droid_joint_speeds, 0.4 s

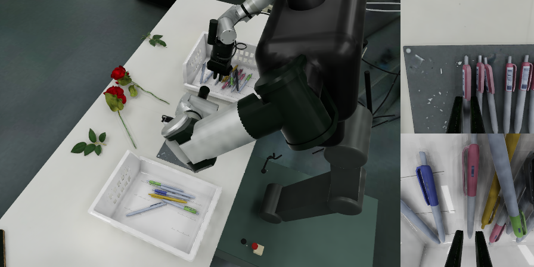R joints -42 -63 62 -80 -75 42 35, 292 -308 37, 3 17 -98, -99 16 0, 16. L joints -64 28 -85 -82 35 61 4, 298 55 31, 21 -1 -98, -3 -100 0, 10. Camera 38 609 1007, 19 -52 -84, -94 -35 0

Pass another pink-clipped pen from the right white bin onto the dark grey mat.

[0.01, 0.07, 0.00, 0.11, -0.01, -0.02, -0.07, 0.83, 0.02, -0.04, -0.02, 0.09, -0.01, -0.06, 0.01, 1.00]
